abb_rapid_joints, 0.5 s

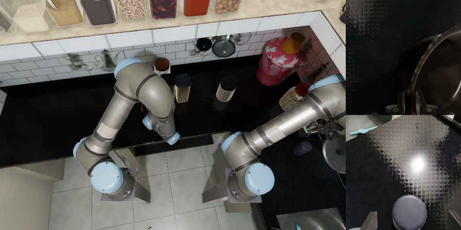R joints 24 -39 80 -101 -111 150, 274 -822 168, -54 31 -78, 49 87 0, 88. L joints 45 -40 126 -182 -69 -168, 499 138 75, 32 22 -92, 76 52 39, 18. Camera -126 43 1276, 46 0 -89, 1 -100 0
T_ROB_R: MoveAbsJ [24.2,-38.5,80.2,-100.7,-111.4,149.8], vmax, fine, tool0;
T_ROB_R: g_MoveTo 87.6;
T_ROB_L: MoveAbsJ [44.9,-40.4,126.3,-181.7,-68.6,-168.1], vmax, fine, tool0;
T_ROB_L: g_MoveTo 17.8;

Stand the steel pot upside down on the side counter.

T_ROB_R: MoveAbsJ [24.1,-38.9,80.1,-100.4,-111.4,149.7], vmax, fine, tool0;
T_ROB_L: MoveAbsJ [44.6,-41.3,127.2,-181.5,-68.6,-168.4], vmax, fine, tool0;
T_ROB_L: g_MoveTo 0.3;
